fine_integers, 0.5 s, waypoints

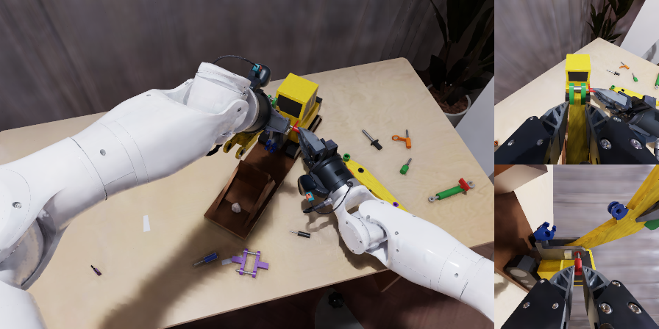R 566 -183 124, 96 26 0, 0 -2 100, 12. L 560 -89 218, 46 -46 -76, -69 -72 1, 20. Camera 84 62 819, 52 -12 -84, -23 -97 0
56553,-18316,12367,10875,13946,14196,1154,55958,-8858,21819,25214,-10087,9238,1997

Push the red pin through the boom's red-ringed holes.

56956,-17903,12371,10912,13922,14244,0,55973,-8851,21885,25276,-9953,9143,0
